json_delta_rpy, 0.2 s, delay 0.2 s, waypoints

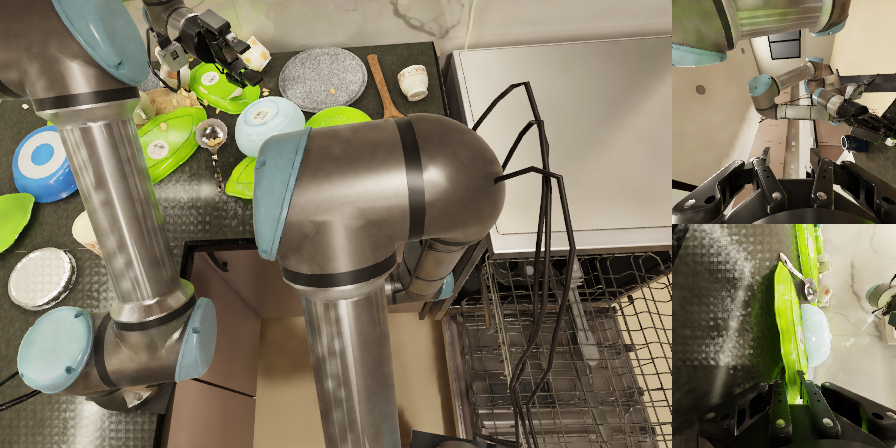R 483 115 40, 73 53 -43, 35 25 90, 19. L 520 214 280, -42 -90 14, -5 -13 -99, 62. Camera 38 -145 794, 40 20 -89, 32 -95 -7

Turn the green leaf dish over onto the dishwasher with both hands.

{"right": {"position": {"x": 0.3, "y": 0.0, "z": 0.1}, "rotation": {"roll": 0.2, "pitch": -0.1, "yaw": -0.2}, "grip": 0.00}, "left": {"position": {"x": 9.2, "y": -8.8, "z": 2.7}, "rotation": {"roll": -1.6, "pitch": 1.5, "yaw": -0.3}}}
